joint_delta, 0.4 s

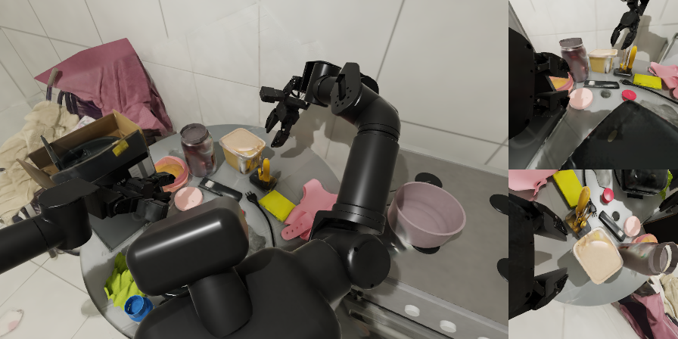R joints 45 -135 -9 -66 -76 -8 58, 559 -420 117, 22 38 -90, 94 -31 10, 66. L joints 69 134 64 -117 7 12 -23, 511 -14 128, 43 -63 -65, -36 54 -76, 31. Camera -111 20 808, 60 -33 -73, -50 -87 -1

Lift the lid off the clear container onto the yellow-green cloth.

R515447488552452586560499 L500500500500500500500501
